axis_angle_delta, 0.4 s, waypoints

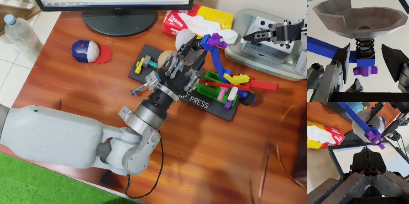R 593 -79 317, 8 68 -73, -64 60 48, 0. L 585 8 249, 94 -29 17, 9 70 71, 43. Camera 240 4 842, 29 10 -95, 32 -95 0

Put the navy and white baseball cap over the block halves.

left position: -5.9 1.8 2.3; rotation: 0.31 0.95 0.09 0.4; gripper: 4.4
